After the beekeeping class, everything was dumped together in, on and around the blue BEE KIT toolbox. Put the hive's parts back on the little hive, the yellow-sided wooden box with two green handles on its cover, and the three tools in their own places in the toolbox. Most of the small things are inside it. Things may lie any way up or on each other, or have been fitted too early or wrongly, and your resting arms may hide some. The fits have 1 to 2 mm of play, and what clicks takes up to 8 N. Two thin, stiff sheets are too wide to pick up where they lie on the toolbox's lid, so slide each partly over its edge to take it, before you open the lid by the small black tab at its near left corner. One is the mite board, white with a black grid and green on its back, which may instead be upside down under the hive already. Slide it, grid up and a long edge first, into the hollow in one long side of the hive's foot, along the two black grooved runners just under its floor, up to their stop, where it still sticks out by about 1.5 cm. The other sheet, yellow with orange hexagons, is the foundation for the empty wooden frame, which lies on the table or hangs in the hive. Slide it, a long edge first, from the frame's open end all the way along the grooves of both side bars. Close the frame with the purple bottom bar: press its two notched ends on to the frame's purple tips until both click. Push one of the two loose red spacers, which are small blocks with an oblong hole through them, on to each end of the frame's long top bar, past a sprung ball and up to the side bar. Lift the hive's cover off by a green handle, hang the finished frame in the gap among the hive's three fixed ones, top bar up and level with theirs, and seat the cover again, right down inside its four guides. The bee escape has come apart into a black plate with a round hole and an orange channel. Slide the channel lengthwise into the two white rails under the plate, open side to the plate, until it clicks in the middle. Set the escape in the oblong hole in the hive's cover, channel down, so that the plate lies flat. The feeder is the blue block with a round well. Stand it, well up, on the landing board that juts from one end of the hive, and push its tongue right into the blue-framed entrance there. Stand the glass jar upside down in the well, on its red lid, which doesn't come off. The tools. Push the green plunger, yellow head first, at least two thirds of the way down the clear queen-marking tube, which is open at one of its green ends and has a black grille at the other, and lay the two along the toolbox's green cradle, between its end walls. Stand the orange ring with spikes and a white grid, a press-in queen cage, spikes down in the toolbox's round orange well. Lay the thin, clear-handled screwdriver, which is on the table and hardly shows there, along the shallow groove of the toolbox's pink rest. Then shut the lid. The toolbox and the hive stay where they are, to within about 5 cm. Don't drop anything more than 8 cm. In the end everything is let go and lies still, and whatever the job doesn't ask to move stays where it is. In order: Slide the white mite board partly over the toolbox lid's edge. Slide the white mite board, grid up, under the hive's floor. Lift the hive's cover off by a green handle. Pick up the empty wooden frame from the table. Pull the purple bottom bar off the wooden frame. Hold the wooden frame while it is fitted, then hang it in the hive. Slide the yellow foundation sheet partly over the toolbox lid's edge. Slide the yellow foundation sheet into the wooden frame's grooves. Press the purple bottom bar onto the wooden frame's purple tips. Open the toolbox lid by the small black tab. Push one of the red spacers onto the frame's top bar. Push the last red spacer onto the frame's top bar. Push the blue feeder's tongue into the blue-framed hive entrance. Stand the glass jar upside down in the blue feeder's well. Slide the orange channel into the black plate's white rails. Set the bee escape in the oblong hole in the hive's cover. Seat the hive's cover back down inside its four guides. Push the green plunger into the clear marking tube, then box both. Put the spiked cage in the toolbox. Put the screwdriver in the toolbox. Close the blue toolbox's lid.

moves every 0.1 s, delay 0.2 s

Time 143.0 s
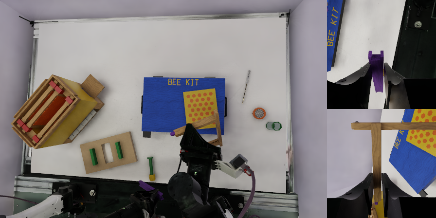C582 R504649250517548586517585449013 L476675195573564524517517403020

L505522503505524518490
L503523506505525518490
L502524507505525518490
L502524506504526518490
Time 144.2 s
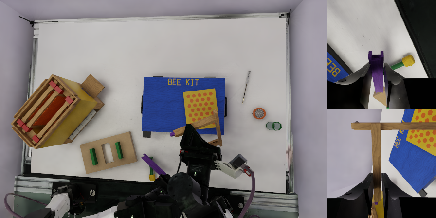C582 R504648250517548586517584449013 L482698201534594503445523420020

L494526510503523521490
L493525510503522520490
L492524511504521519490
L490523509503518517490
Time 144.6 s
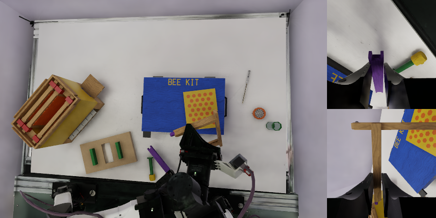C582 R504649250517548586517584449013 L484706204518598501427515434020

L490520507502515515490
L491513504501511511490
L492511502500508508490
L493509501500505506490
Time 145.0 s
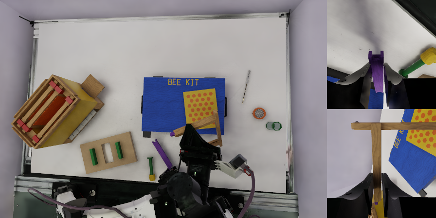C582 R504649250517548586517584449013 L484713206506600504416507446020

L494510500500504505490
L494513499499503505490
L494515499499503504490
L495513499499502503490
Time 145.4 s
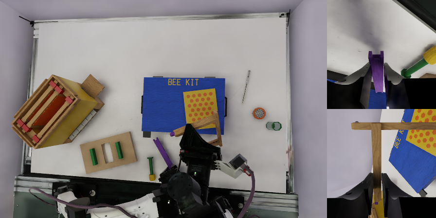C582 R504649250517548586517584449013 L484715207503600505414505449020

L494513498499502503490
L494512498499502503490
L494511498499502504490
L494509499499502504490
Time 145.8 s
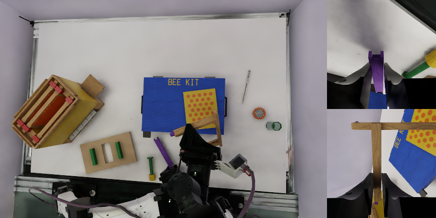C582 R504649250517548586517584449013 L484716207503600505414505450020

L494508499499502504490
L494508499498502504490
L494507498498502503490
L495507498498502503490
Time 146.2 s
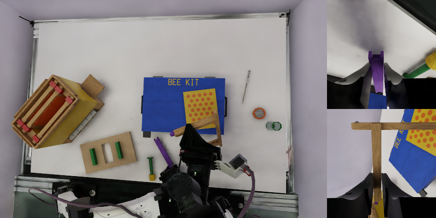C582 R504649250517548586517584449013 L484717207502600505414505450020

L495506498499501503490
L495505498499501503490
L495504498
L496501498
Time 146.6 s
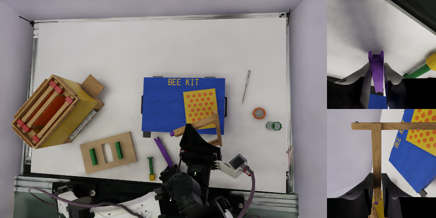C582 R504649250517548586517584449013 L484718207501600505413504451020

L496500498
L497499499
L498499499
hold
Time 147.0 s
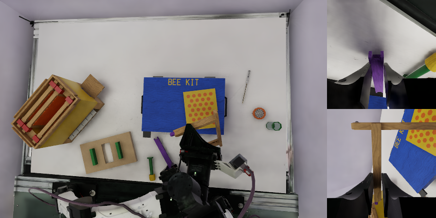C582 R504649250517548586517584449013 L483719207500600504413502451020

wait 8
L501501500
L501504499
L502507499
L502510499
L504509500
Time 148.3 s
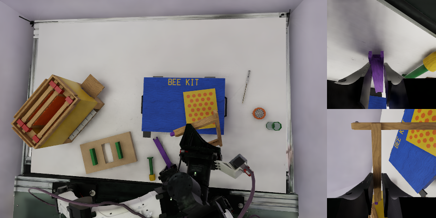C582 R504649250517548586517584449013 L482720207498600504413501451020

L504508500
L505506501
L505505500
L504505501
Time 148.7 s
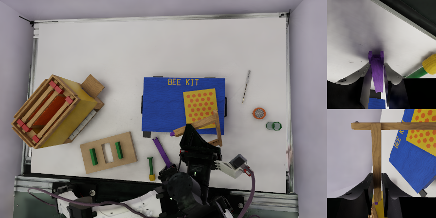C582 R504649250517548586517584449013 L481721207498600504413500451020

L504505500
L503505501
L502505500
L500504500
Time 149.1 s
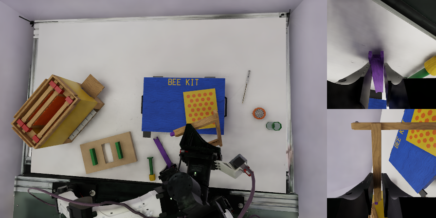C582 R504649250517548586517584449013 L482721207499600504413502451020

L499503499
hold
hold
hold
